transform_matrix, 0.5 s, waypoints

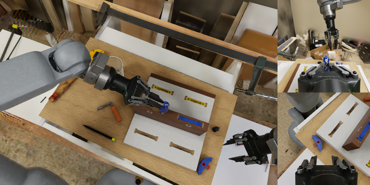R 347 -214 484, -18 30 -94, 74 67 7, 42. L 378 35 565, 9 -92 -37, -99 -10 1, 12. Camera 167 18 1161, 34 15 -93, 42 -91 0
right matrix: -0.651 0.737 -0.182 0.347 0.677 0.673 0.298 -0.214 0.342 0.071 -0.937 0.484; gripper: 0.042
left matrix: 0.051 -0.995 0.088 0.378 -0.367 -0.101 -0.925 0.035 0.929 0.015 -0.370 0.565; gripper: 0.012

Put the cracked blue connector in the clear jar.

right matrix: -0.881 0.407 -0.240 0.327 0.386 0.913 0.130 -0.195 0.272 0.022 -0.962 0.450
left matrix: 0.131 -0.949 0.286 0.425 -0.376 -0.314 -0.872 0.160 0.917 0.006 -0.398 0.587; gripper: 0.000
